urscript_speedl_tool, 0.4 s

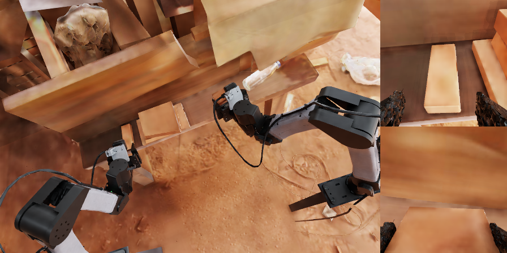R 23 768 467, -45 29 85, 87 -5 48, 82. L -367 828 300, -24 39 89, 97 3 24, 63. Camera 839, -12 90 41, 99 13 0

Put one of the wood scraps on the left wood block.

speedl(in_tool([-0.001, -0.001, -0.001, 0.00, 0.01, 0.00]), a=5) # right
rq_move(141) # right
speedl(in_tool([-0.003, -0.009, 0.034, 0.01, -0.01, -0.01]), a=5) # left
rq_move(81) # left
